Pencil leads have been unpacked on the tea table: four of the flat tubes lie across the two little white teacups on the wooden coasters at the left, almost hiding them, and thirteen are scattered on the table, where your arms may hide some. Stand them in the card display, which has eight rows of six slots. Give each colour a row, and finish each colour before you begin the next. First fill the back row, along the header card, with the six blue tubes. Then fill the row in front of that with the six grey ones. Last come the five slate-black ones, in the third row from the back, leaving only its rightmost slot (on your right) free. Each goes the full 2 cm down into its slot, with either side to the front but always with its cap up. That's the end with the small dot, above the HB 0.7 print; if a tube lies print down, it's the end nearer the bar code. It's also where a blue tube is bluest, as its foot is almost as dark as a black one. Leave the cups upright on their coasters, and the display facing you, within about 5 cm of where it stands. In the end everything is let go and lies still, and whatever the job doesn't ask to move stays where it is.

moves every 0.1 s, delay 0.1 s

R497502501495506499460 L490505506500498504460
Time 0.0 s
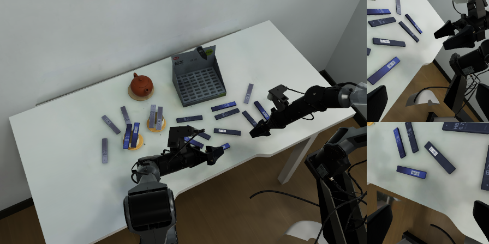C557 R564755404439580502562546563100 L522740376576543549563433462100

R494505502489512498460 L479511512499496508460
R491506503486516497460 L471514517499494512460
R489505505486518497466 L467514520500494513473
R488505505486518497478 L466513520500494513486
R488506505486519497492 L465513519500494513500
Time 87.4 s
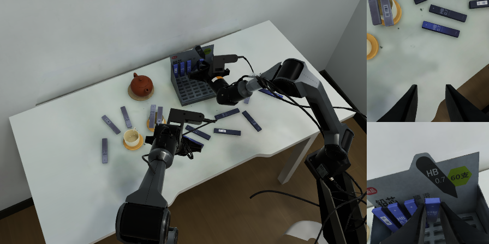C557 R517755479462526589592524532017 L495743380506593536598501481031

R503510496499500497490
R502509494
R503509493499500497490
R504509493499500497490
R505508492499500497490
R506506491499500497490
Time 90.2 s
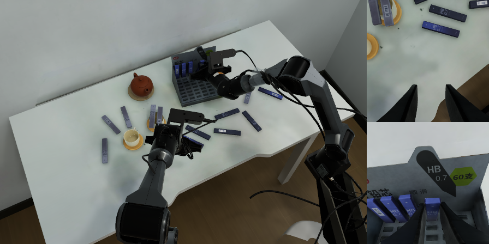C557 R519757479464540584593512533017 L495743380506593536598501481031

R502503500
R502503500
R501503500
R502503500
R501502500
R501502500
R497505501496501496490 L500502503500497500500
R492508501492502492490 L501503505499494499500
R489508504490499489490 L501505508498492499500
R488509505490496488490 L502507510498491499500
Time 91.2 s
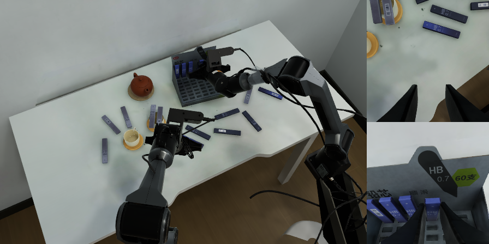C557 R518758480468546583594509531017 L495743380506593536599499485031

R488508504493493490490 L503508510498492499500
R488507503495493492490 L503508510498492499500
R491506500498495496490 L503507511498492500500
R492504499499497498490 L503507511499492500500
R494503498 L503507511499492500500
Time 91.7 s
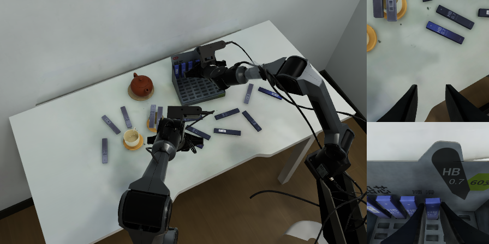C557 R515760482469557576593501537017 L496745383504594533600497497031

R494502498 L503508511499492500500
R494502497500500501514 L504508511499492500500
R494501497500501501509 L504508511499491500500
R495501497500502501505 L504508510499491500500
R496499497 L504508510499492500500
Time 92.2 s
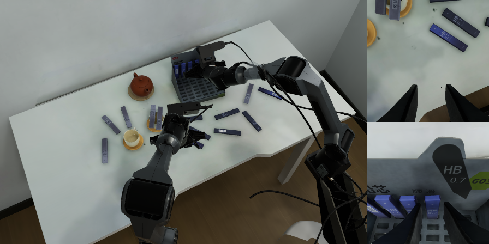C557 R515761482469557576593501536026 L497748386500595531599496510031

R499494490 L504508510499492500500
R502490483 L504508511499492500500
R507487476500503502507 L504508511499492500500
R511483474498505505507 L504508510499492500500
R520484481495510510500 L504508509499492500500
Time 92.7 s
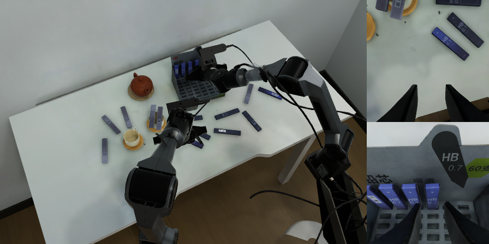C557 R516760477471558576594502535030 L499751390498596528597496522031

R528487488492513513500 L504508509499492500500
R537492496491515514500 L504508509499492500500
R542495500490516515500 L504508509498492500500
R531497501492512511500 L503507507499495500500
R530500502492511511500 L503507505499495501500
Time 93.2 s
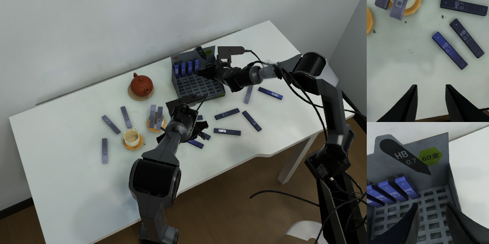C557 R530757474475563574597520516032 L500753393496596526594495534031

R532502502492511511500 L503508504498495501500
R527502500493509510500 L503507505499495501500
R531503502492511511500 L502508505498495501500
R533504502492512512500 L503508505498494501500
R524503501494509510500 L502507504498495501500
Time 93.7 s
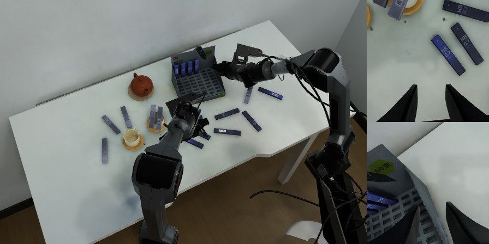C557 R543759475478568570594533497032 L501755395495597525591494542031

R523505500493510510500 L502508503498495501500
R524507499492510512500 L502509503498494501500
R526509498490512514500 L503510504497493501500
R526510497489514515500 L503510505497492501500
R523509495489514515500 L503510505497492501500
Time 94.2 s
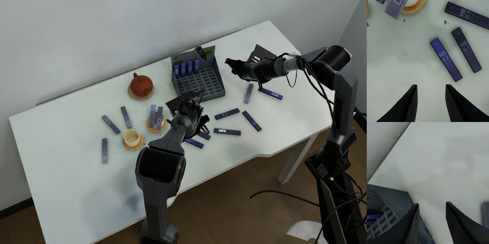C557 R555763476479573565585546475032 L502757398494597523586494550031

R520509494489514516500 L503510504497492501500
R519509492488514516500 L503510504497492502500
R518508492488514516500 L503510504498492502500
R517507490488514515500 L503511504498491502500
R517506490488515515500 L503511504498491501500
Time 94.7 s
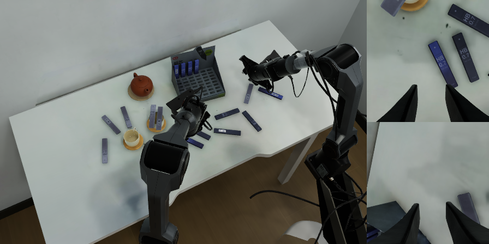C557 R565768474476579556566556450032 L504760401491598520579494561031

R517505489488515515500 L503511504497491501500
R517504489488515515500 L503510504497492501500
R517503488488515515500 L503510504497492502500
R516502487488515516500 L504510503497492502500
R516501486488516516500 L503511502497492502500
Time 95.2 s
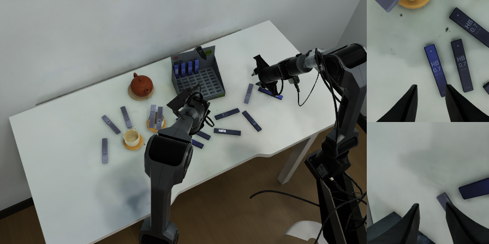C557 R573770471472583549542556429032 L506763404490598518571494570031

R516499486487516515500 L503511502498492502500
R516499486487515514500 L503511502498492502500
R516500486487515514500 L503511503498492502500
R515501485487514514500 L502511503497492502500
R515501485487515514500 L502511502497491502500
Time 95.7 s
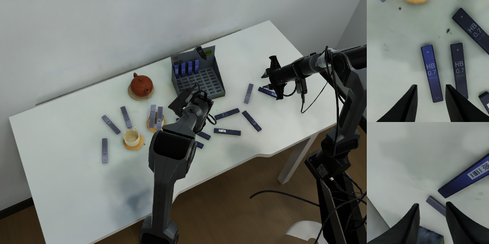C557 R581770467466584542512548413032 L508767406488598515562495579031

R514500485487515514500 L501511501497491502500
R514500485487515514500 L502510500498491502500
R513501485486515514500 L501510499498492502500
R513501486486515514500 L500511499498492502500
R512501486486514513500 L499512498498495502500
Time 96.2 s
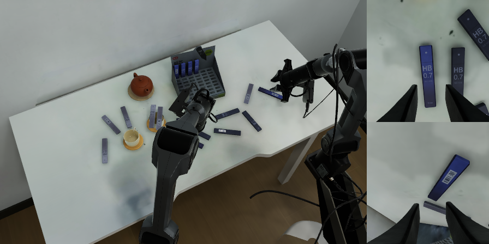C557 R588771462459584536483532407032 L509770408487598512551496586031

R511502486485514513500 L499513498498498502500
R508503486485514513500 L499513498
R507503487485515513500 L499512498
R503509488487512511500 L499511498
R500513490489509509500 L499511499
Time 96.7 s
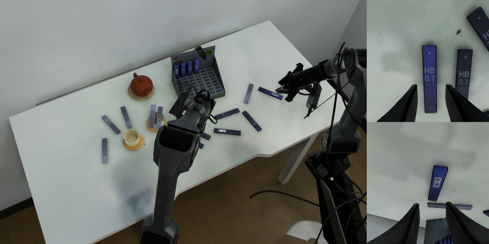C557 R594770460452582532460512409032 L509773407486599509547499588031

R498513492491506507500 L499510498
R497512494494503504500 L498510497
R497511494496501503500 L498509497
R497512495497500502500 L498509496
R497512495 L498509496
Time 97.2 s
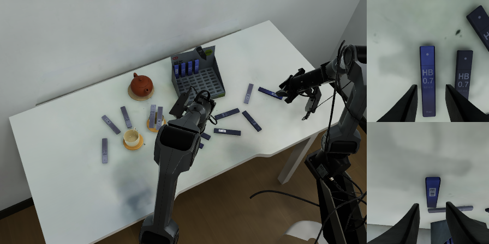C557 R594774458449581529453502412032 L509775408486599510548498588031

R496510495 L498508496
R497507494 L498508496
R497505494 L498507497
R497504494 L498507497
R497504495 L499505497
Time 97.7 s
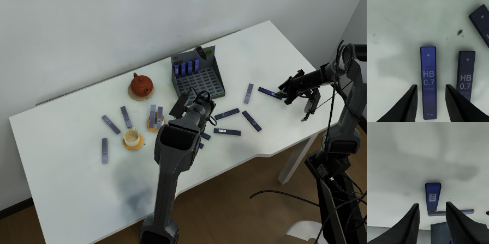C557 R594776458448581529453502412032 L509776407486598509548499588031

R497504495 L500503498
R497504495
R497502496
R497501498
hold
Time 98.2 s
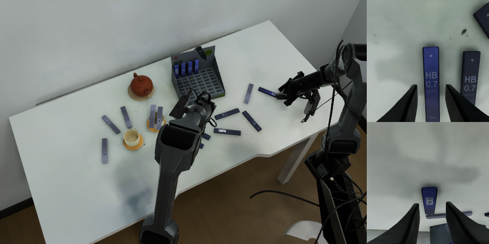C557 R594777457448581528453500412032 L508777407485598509548500588031

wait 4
R503501501 L501504500
R505503502 L501508501
R505503503500501499500 L502510501
R505502503 L501507501
R505503504 L501506501
R504506504 L500506500
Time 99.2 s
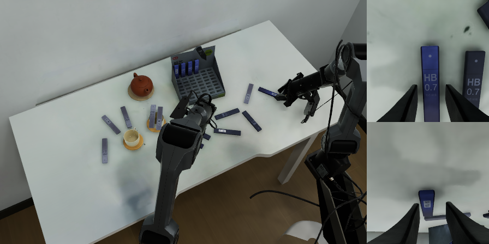C557 R594778457448581526453499412032 L509780407484598509548500588031

R504506503 L500505500
R505506503 L500503500
R505507502
R505506502
R505504501
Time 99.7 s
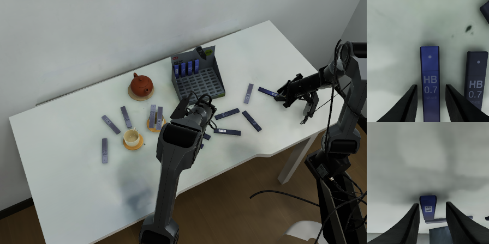C557 R594780457447581527453499412032 L509781407484598509548500588031

R505502501
R505502501
R505502501
R505502501
R504502500500501499478 L500500500500499500479
R503501500500500499478 L500500500500499500479
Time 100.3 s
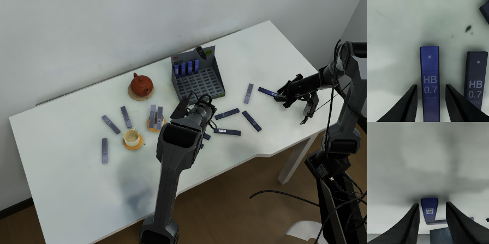C557 R594780457448581527453499412027 L509781407485598509548499588026

R503501500500500499488 L500500499500500500489
R502501500499500500493 L499500499500500500493
R502501500500500500493 L499500499500500500493
R501501500500500500493 L499500499500500500493
hold
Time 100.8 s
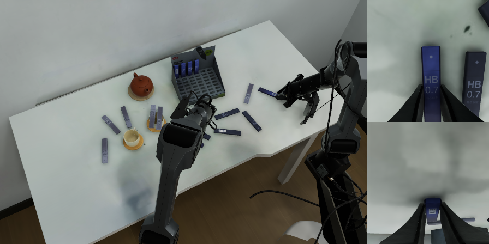C557 R595780458448581528452499412017 L509781407485598509548499588017

hold
hold
hold
R500491500 L500495499
R500482500 L500489499
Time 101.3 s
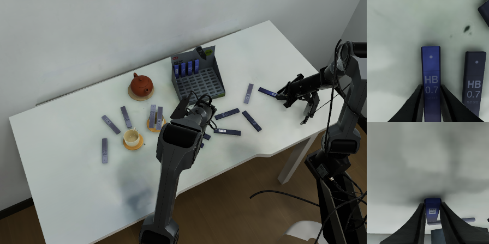C557 R595780457448581528452499412017 L509781407485598510548499588017

R499475501503497496490 L500481499
R497469504508494493490 L500473501
R494470508513491490490 L501475500500506500490
R490473509516489488490 L503480501501511499490
R488476510518487487490 L505484499501515499490
